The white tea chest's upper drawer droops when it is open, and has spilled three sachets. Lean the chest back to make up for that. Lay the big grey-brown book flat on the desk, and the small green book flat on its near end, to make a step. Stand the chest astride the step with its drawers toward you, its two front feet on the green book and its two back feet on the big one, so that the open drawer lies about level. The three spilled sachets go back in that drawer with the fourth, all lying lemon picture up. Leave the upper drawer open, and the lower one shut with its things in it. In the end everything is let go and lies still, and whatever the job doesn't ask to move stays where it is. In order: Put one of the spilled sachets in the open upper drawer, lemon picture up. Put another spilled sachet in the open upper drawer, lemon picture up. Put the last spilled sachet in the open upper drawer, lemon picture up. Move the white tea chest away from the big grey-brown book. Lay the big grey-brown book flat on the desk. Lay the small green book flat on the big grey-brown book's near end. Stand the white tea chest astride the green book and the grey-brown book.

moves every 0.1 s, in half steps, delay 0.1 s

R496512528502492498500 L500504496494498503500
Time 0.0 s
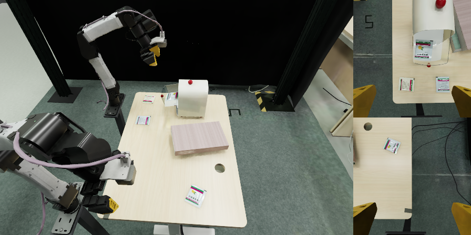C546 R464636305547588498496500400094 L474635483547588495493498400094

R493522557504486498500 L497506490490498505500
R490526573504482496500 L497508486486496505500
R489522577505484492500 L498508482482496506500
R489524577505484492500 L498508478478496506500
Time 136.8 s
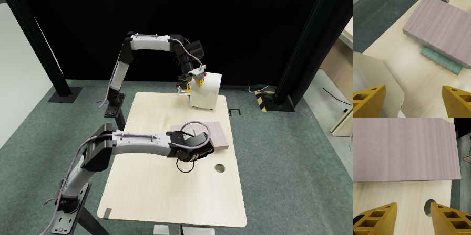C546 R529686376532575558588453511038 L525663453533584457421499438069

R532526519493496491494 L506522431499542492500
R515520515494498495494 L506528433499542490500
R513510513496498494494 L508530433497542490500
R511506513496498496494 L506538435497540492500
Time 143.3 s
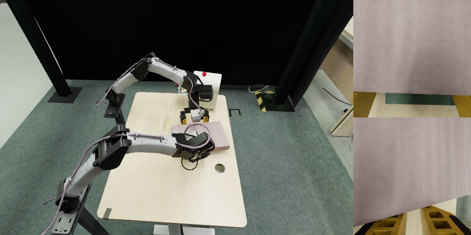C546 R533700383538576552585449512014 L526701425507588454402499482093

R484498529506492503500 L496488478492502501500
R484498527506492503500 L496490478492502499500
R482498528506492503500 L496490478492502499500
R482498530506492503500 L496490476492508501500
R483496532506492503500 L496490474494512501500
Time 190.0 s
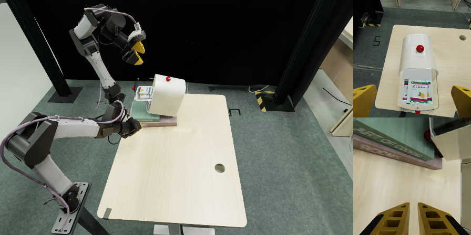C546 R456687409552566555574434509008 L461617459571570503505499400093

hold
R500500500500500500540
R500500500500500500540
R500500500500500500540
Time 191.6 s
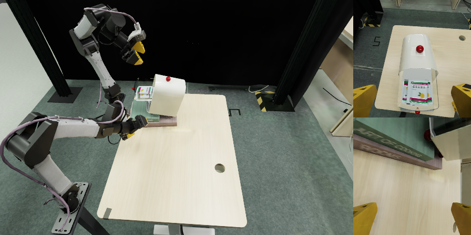C546 R456687409552566555574434509093 L461617459571570503505499400093

hold
hold
hold
hold
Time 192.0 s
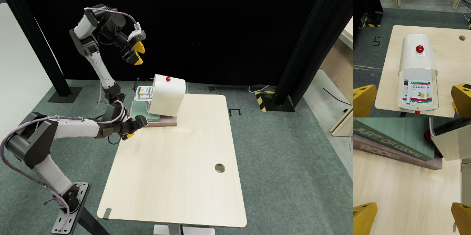C546 R456687409552566555574434509093 L461617459571570503505499400093

done
